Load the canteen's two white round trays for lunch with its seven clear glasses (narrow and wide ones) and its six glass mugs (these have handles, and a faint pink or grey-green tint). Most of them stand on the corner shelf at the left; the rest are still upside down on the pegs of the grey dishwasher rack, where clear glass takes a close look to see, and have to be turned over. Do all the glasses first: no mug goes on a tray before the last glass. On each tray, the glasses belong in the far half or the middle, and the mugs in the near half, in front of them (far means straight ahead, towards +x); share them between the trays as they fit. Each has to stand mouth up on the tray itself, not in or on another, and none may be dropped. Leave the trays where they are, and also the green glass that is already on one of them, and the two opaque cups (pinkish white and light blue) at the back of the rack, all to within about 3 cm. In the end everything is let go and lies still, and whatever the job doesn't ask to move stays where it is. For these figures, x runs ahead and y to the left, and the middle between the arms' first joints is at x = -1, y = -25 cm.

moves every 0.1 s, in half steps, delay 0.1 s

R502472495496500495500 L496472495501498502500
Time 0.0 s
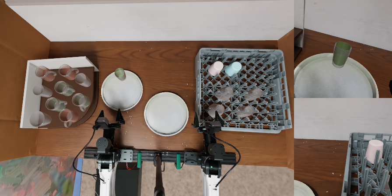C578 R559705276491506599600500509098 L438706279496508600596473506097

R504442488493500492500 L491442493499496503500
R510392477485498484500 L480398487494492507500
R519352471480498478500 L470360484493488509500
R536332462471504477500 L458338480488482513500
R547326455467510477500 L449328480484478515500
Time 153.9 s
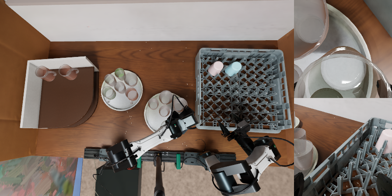C578 R581704268449525582585498553072 L536734267525592529577500436071

L492542501495500509490
L492536501495500509490
L492534501494498507490
L492534501494498507490
L492534501494498507490
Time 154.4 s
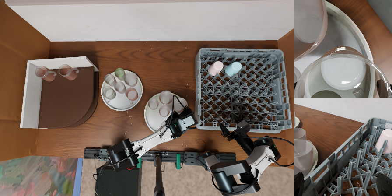C578 R581704268449525582585498553072 L536736267524592529577500436071

L491528499494500507490
L494516500
L498506501
hold
hold
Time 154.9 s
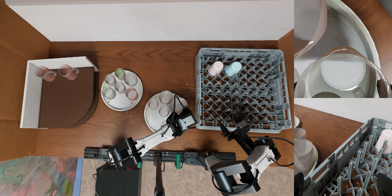C578 R581704268449525582585498553072 L535740267521594528577501436071

hold
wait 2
L500498500500500500514
L500498500500500500513
L514446507505500491509
L527392513510500481500
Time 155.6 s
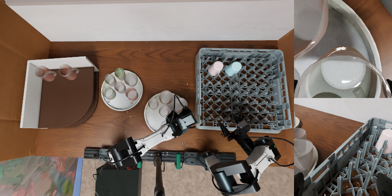C578 R581704268449525582585498553072 L535740267521594527577501436083

L523358514511500478500
L514336514511500478500
L462362518508498488500
L420396521505498496500
L379416536506498498500
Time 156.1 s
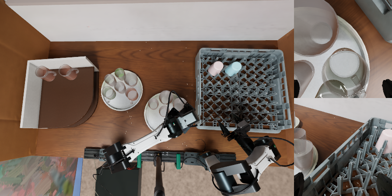C578 R581704268449525582585498553072 L532720270525592530578500437083

L361426545510500494500
L348438546513500495500
L346446545514502497500
L347456542516504496500
L349462541517506495500
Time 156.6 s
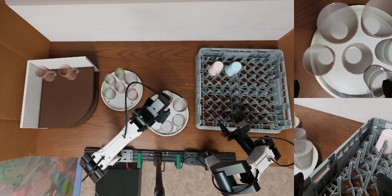C578 R581704268449525582585498553072 L502707282525589537583501444083

L350466541519506494500
L356464543521508494500
L360450550527510491500
L366434558533510491500
L367452562529512491500
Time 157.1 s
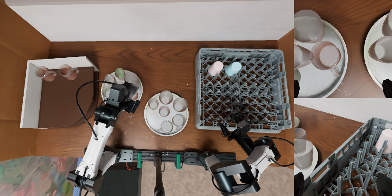C578 R581704268449525582585498553072 L465700295524583550587504452083

L369468566522512491500
L370470567522512491500
L370468567523512488500
L369454566530512488500
L369448566532512489500
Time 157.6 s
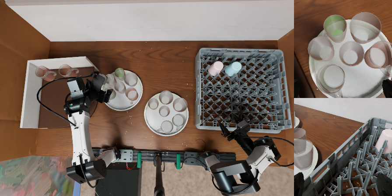C578 R581704268449525582585498553072 L431697309526576559590503457083

L370452563532510489500
L370456563530508488500
L370460563526508490500
L368462564526508490500
L376468561524506490500
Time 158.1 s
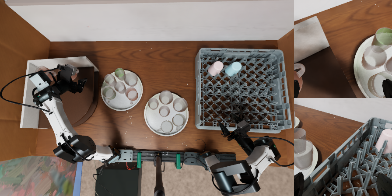C578 R581704268449525582585498553072 L397692322528565571592503461083

L383472558522506491500
L414490548518506491500
L434506539514506492500
L469522525507506491500
L488530518505506491500
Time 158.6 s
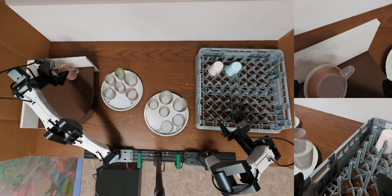C578 R581704268449525582585498553072 L373693331531558576593501462083

L502516510506504493500
L505500507507504495500
L510500503502504495500
L509496501502502495500
L509496501502502495500
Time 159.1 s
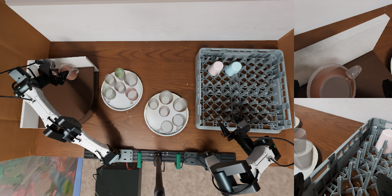C578 R581704268449525582585498553072 L372696333532556576592500461083

L509496501502502495500
L509496501
L506498500
L504500500
hold
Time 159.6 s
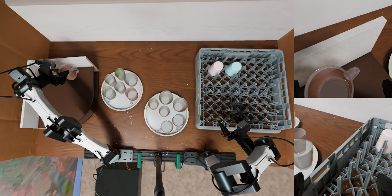C578 R581704268449525582585498553072 L373696333534555576592499460083

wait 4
L495506509
L487514516
L483532522502502499500
L480550525
L484546519
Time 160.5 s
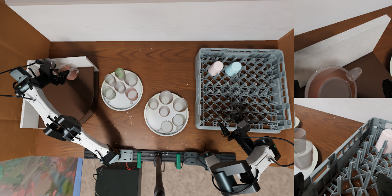C578 R581704268449525582585498553072 L371699334534555576592498460083

L492538512
L498526505
L499520503
L499508503
L499508503
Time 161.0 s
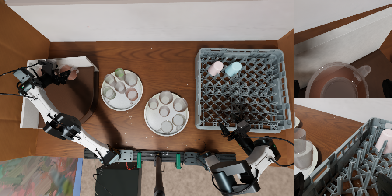C578 R581704268449525582585498553072 L370704336535554576592498460083

L499508503
L499508503
L499506503
L499506503
L499506503
L499506503
L499504503
hold
